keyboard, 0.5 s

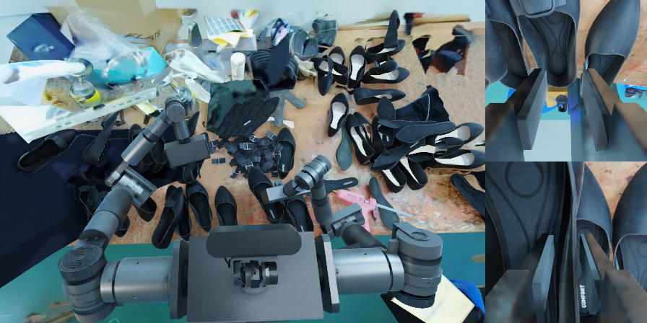R 111 1111 294, -18 98 10, 96 15 25, 16. L -201 1085 377, 15 81 -56, 96 0 27, 22. Camera 1243, -2 93 37, 100 2 0

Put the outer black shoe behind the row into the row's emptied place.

R> a33 f31 s71 e2 x16
